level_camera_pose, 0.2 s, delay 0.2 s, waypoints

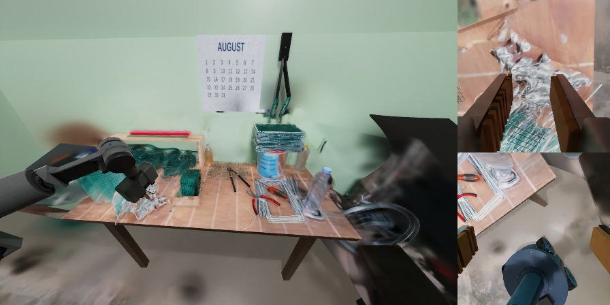R 492 181 138, 0 92 40, 78 25 -57, 68. L -359 457 404, -6 97 24, -27 22 -94, 21. Base. Camera 604, 0 51 86, 100 0 0
R623545285500592540578525443068 L410614351494597524473522406021 B500500500

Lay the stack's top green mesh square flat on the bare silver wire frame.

L424613351495593536492536407022
